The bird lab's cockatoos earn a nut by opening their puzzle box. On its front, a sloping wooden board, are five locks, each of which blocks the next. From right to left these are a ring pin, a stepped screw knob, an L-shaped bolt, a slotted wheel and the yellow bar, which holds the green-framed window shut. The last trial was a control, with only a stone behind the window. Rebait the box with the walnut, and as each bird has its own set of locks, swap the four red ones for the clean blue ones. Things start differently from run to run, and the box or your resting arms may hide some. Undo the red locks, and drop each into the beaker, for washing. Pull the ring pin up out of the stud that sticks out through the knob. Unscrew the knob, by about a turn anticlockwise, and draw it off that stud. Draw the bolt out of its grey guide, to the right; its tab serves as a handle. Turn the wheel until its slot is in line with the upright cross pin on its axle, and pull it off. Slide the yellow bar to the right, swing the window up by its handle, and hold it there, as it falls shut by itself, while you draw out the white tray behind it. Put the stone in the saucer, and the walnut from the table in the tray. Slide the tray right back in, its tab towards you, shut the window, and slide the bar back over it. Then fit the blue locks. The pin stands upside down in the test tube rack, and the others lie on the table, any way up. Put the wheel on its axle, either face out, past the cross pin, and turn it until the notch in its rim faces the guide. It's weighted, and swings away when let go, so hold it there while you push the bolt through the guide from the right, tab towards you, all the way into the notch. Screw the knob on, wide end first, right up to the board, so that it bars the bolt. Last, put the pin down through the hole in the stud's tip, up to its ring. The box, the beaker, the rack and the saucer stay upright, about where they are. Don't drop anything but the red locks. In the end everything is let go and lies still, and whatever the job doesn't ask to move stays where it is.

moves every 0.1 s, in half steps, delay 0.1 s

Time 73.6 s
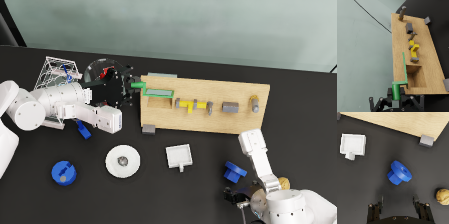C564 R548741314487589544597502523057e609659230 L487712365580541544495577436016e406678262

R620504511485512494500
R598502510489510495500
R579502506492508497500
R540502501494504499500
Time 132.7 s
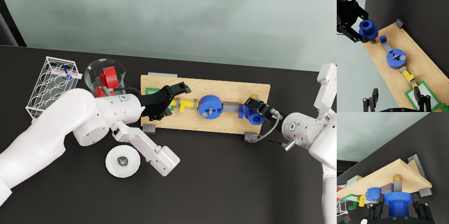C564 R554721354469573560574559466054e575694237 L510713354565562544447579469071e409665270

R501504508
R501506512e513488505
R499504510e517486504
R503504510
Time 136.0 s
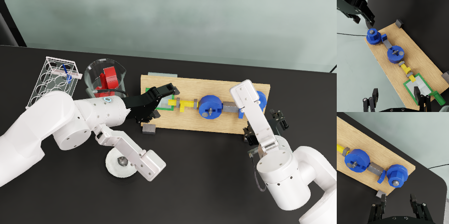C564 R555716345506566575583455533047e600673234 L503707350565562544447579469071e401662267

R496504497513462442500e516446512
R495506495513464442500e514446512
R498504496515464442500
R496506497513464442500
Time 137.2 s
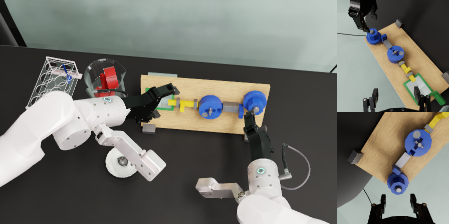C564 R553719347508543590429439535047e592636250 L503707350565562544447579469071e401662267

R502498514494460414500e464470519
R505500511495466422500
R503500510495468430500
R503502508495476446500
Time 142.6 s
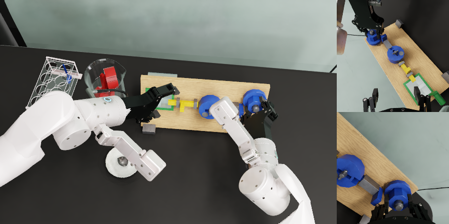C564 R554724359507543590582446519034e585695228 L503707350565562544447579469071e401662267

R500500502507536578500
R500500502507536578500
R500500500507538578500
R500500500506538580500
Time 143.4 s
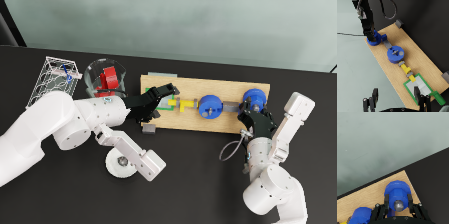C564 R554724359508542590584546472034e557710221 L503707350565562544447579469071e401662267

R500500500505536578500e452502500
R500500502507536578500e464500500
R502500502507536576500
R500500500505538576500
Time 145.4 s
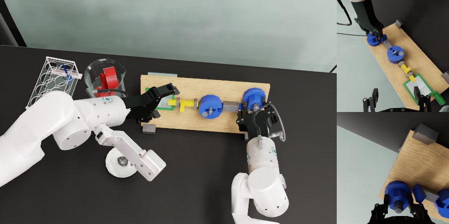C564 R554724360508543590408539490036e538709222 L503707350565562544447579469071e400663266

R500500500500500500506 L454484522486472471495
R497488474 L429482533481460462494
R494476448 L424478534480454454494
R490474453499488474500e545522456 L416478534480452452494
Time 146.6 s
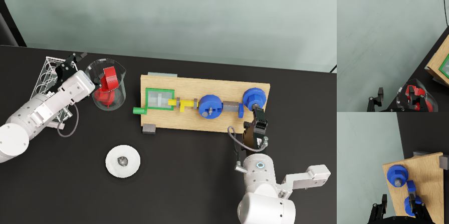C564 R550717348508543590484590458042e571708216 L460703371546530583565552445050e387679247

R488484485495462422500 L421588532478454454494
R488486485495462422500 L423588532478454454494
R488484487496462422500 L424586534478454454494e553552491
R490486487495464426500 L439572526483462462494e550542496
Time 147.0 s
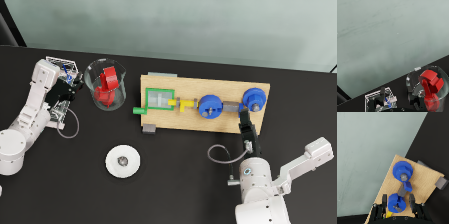C564 R547714345507543590544579459042e585700219 L444719378527531591592519466042e394689244

R490486487495466428500 L452558518486470469494
R495488491497476446500 L477530509494486485494
R497492492498484464500 L494510503498496496494
R500496496500490480500 L502504500500500500494
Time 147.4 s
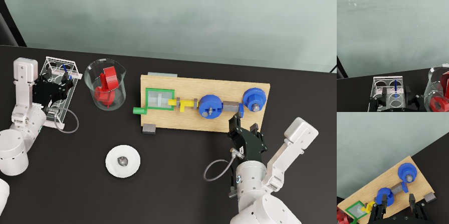C564 R545712343507543590581551470042e592693222 L435728382517534592598500481035e400694244

R500498500501496494500 L502502500500500500494
L502502500500500500494
L502502500500500500495
hold
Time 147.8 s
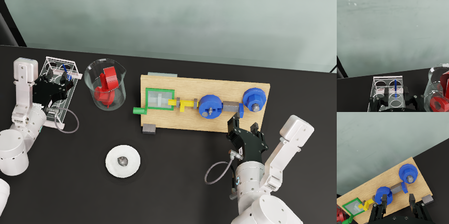C564 R545712342506542590584546472042e593692223 L436728382517534592598500481027e401694244

hold
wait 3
L502506516
L505510528
L508506529
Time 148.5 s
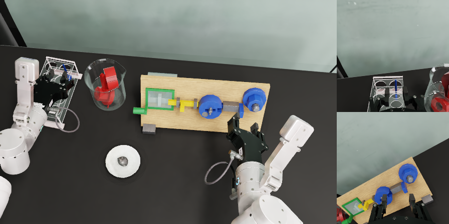C564 R545712342507542590584546472042e594692223 L436729383517534592598501482026e402694245

L507504525
L505504522
L504502518
L501500512
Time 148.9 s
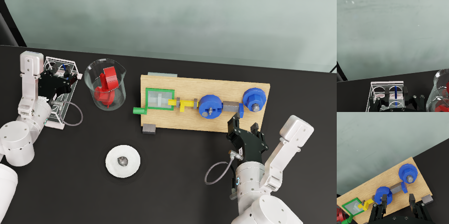C564 R545712342507542590584546472042e594692223 L437731388517534592598500482026e406692250

L503500512
L504502514
L506502513
L503500510
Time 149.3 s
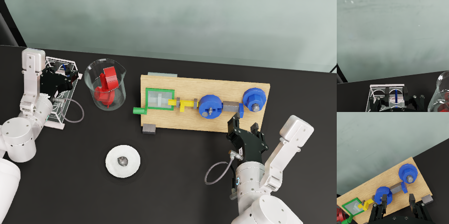C564 R545712342507542590584546472042e594692223 L437732390517534592598500482026e408691252

L503500506502500500475
L500498504502500500475
L502500502500500500486
L500498500
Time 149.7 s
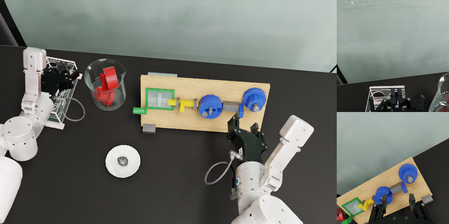C564 R545712342507542590584546472042e594692223 L437732391517533593598500482004e410691253

hold
hold
hold
hold
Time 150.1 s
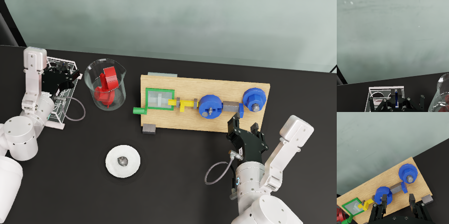C564 R545712342507542590584546472042e594692223 L438732391517533593598501482004e409691253

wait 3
L500482500
L500462500
L500450502
L500450500
L500450500
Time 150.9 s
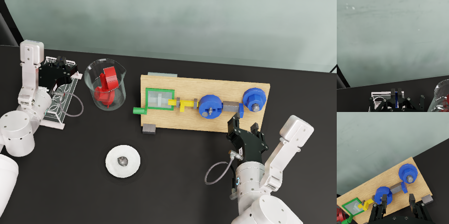C564 R545712342507542590584546472042e594692223 L438725391517534593598501482004e407690253

L500450500
L500454502
L500454502
L500470502
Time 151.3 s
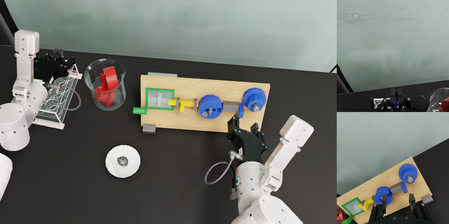C564 R545712342507542590584546472042e594692223 L438716391517534592598501482004e404689252

L500486502
hold
hold
R479476496497490490500 L520486481512504515497
R457452491494478483500 L540476463524508529498
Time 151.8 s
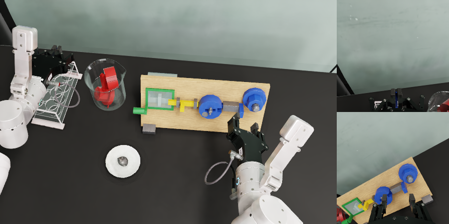C564 R544712342506544590586543474042e594691224 L438712390516531594598506482004e403689251

R437424492494470481500 L565474440531512541497
R432416490493466479500 L574472430536514548497
R426414491495464474500 L584468425538516550498
R422416489495462474500 L582470426538516550498
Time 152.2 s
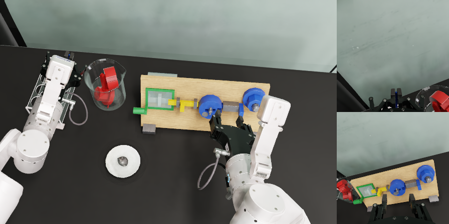C564 R533700340494549587595529490042e594685230 L449705380516514598590538480004e398691246

R412426487493458473500 L580470426538516550498
R408434487492456471500 L578470426536516550498
R402450488492452467500 L578476426536516550498
R400460486492450467500 L578480426538514550498
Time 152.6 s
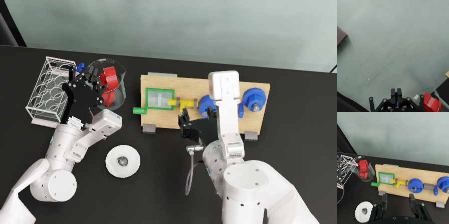C564 R513687336478560577597505524042e590675243 L467697363526491596564576490004e394690243

R416470488493460473500 L578490428538514550498
R437476492494472481500 L576496430536514550498
R465488496497484490500e495444525 L574502430536514550498
R486492500e511452511 L574504430538514550498
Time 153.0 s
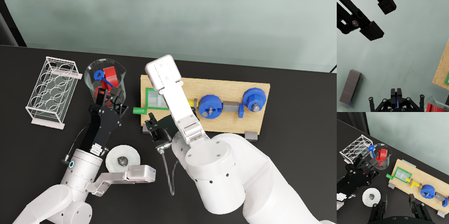C564 R500683334471567569590494544042e584668251 L480695351539478589536593508004e393689243

R506496503 L574508430538514550498
L576508428539514552498
L574508430538514550498
Re508474503 L572506433538514548498
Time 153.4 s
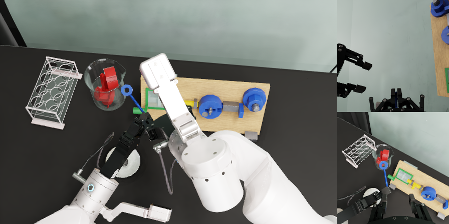C564 R500682334471567569589492545042e586662252 L496695336557471577502594534004e393686246

Re510470503 L556506449529510539498
R504498502 L544504460520508530498
L524502479510504515498e500496502
L507500493e500504496
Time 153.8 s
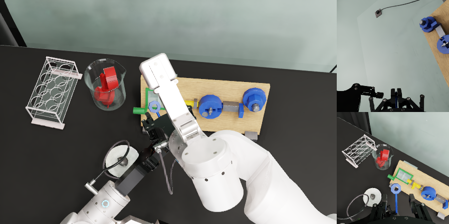C564 R500682334471567568589492545042e587659252 L506696326569473567482584552004e393682250

hold
hold
hold
hold
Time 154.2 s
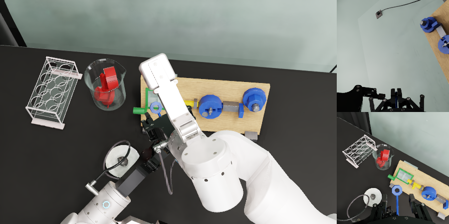C564 R500682334471567568589493545042e587659252 L506696326569473567482583552004e393683250

hold
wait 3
R495512511
R492522519498498500500
R492526519
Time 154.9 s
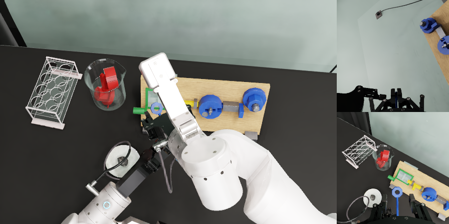C564 R500683335470567568589493546042e586659253 L506697326569473567482584552004e393683250

R494522515498500498500
R495512509e497484506
R495510507e499482506
R499508510
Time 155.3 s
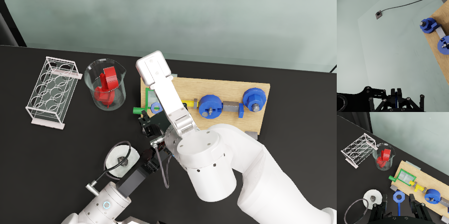C564 R498687337470568567588493546042e585659254 L506697326569473567482584552004e393683250

R499510512
R495510511
R493512511
R495510509
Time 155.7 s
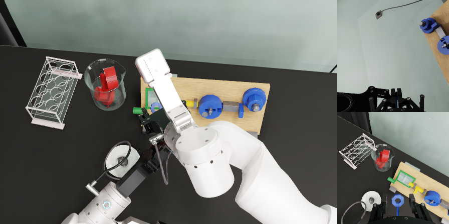C564 R498689340470568567589493546042e584658254 L506697326569473567482584552004e393683250

R497506504498500500469
R498502500498498500469e500490502
R498500500500498500479e500492502
R500498500500500500490
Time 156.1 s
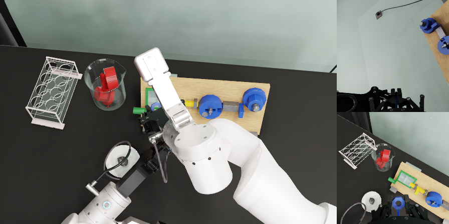C564 R497690340470568567588494546023e584657255 L506697326569473567482584552004e393683250

R500500500500500500490
R500500500500500500490
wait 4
L498500500500500500521
L498500500500500500521
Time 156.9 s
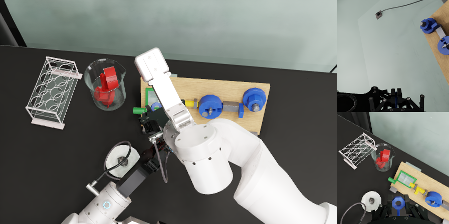C564 R497690340470568567588494546022e584657255 L506697326569473567482584552005e393683250

L500500500500500500516
hold
hold
hold
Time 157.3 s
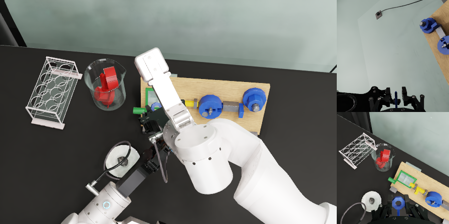C564 R497690340470568567588494546022e584657254 L506697326569473567482584552023e393683249

hold
L479506480
L459514461
R532506516509514507490 L475528477479506494500
R566514532516528514490 L504530503458512489500
R598528540519536520490 L529520525447516482500
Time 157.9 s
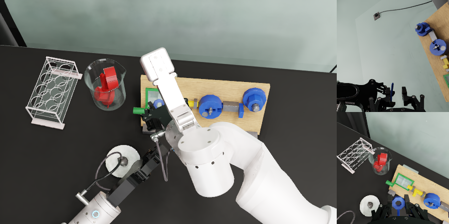C564 R501690343472564572591495540022e586659253 L502701322571479568486589543023e389682247

R604528542523540523490 L539518540441518481500
R610532541523538519490 L546514545441520481500
R608534541522534513490 L546512549441518481500
R608532543525528507490 L544514549441518479500
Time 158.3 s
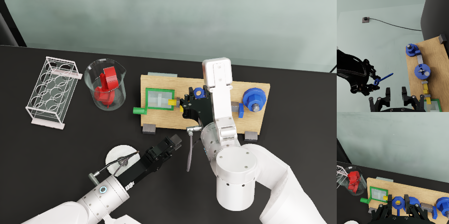C564 R522693352485546588599504515022e593667244 L510707329578499563502600500023e392681250

R608534543524524501490 L546514549441518479500
R610536543524522495490 L544516549441516481500
R610534545525520493490e503530477 L544514549441518481500
R595532537521514491490e498528484 L544514549441518481500
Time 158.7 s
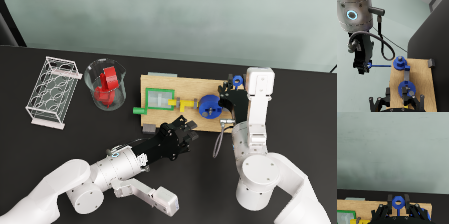C564 R543697362500527596600503499022e596672239 L519712337586513549513588454023e402682257

R578530529515512494490 L543514553443516481500
R542514515508508497490 L535512542456512485500
R512510503 L524510533469508492500
R496504498 L512504519485504496500
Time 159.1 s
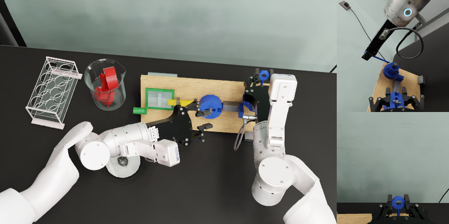C564 R555701367508517598600500492022e596676237 L527715345593518532515563424023e417682263

L505496509
L500496502
hold
hold
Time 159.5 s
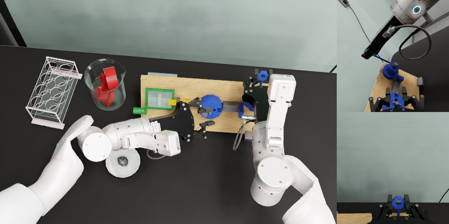C564 R555702367508518598600500492022e596676237 L528716346593518531515560421023e421682264

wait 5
R500504498
R500508498
R500510496
R502510496
R502510496
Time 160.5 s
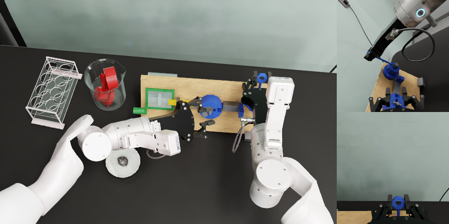C564 R555703366507518598600500492022e595676237 L528715346593517531515560421023e421681264

R502510496
R502510496
R501514494
R502512496
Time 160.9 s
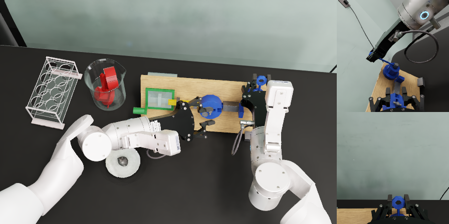C564 R555705365508517598600500492022e595677237 L528715346593517531515560421023e421681264

R502512496
R501510494
R501512494
R501512494
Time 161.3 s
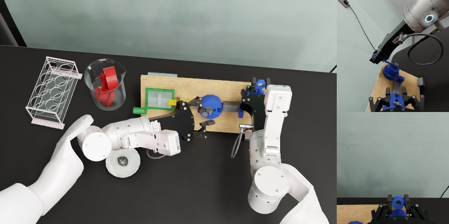C564 R555707364508517598600500492022e595678236 L528715346593517531515560421023e421681264

R500500500
R500500500
hold
hold
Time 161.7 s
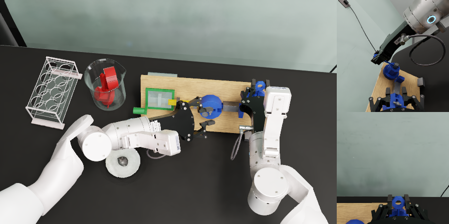C564 R554708364508518598600500492022e595678236 L528715346593517531515560421023e421681264

R500504498
R499510494
R499512494
R499516492
R499516492
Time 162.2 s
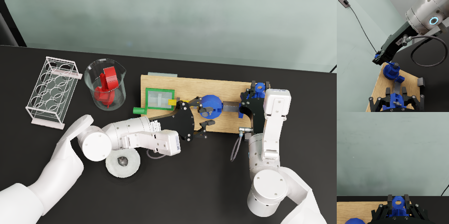C564 R554709363508517598600500492023e595679236 L528715346593517531515560421023e421681264

R499516492
R499516492
R499516492
R499516494
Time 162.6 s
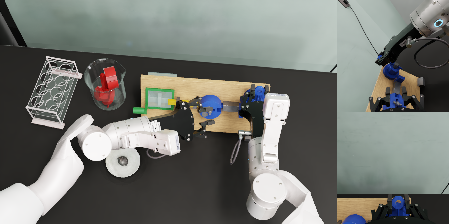C564 R554711362508517598600500492023e595679235 L528715346593517531515560421023e421681264

R499516494
R499516494
R499514494
R499514494
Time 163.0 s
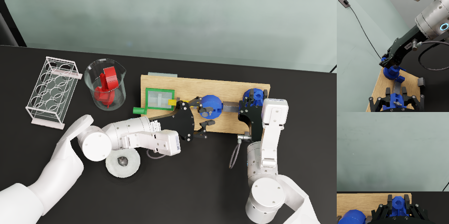C564 R554714361508518598600500492023e595680234 L528715346593517531515560421023e421681264

R499514494
R499514494
R499514494
R500512496
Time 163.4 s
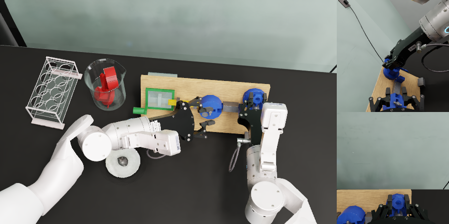C564 R554716360508517598600500492023e595681234 L528715346593517531515560421023e421681264

R500512496
R500510496
R500506498
hold
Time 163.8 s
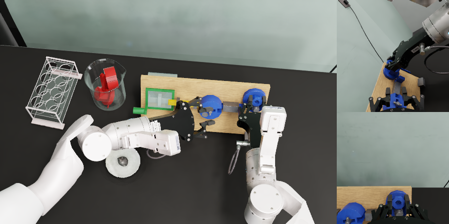C564 R554718359508518598600500492023e595681234 L528715346593517531515560421023e421681264

hold
hold
R500502500500500500520
R500502500500500500520
R500500500500500500515
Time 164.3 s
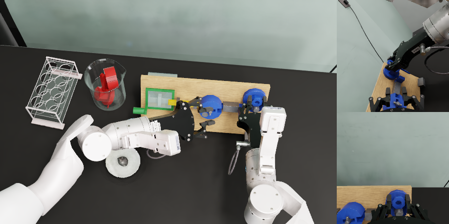C564 R554718359508518598600500492037e595682234 L528715346593517531515560421023e421681264

hold
hold
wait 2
R500496480
R497492458
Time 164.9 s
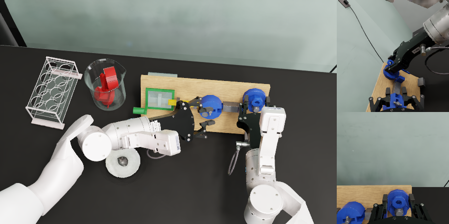C564 R554718359508518598600500492040e595682233 L528715346593517531515560421023e421681264

R497492444
R497494442
R498494450
R497496456
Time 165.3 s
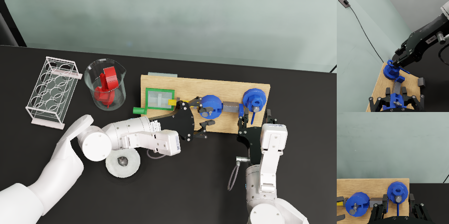C564 R553716349508517598600500492040e600681228 L528715346593517531515560421023e421681264

R499498476
R501502492
R504502500
hold
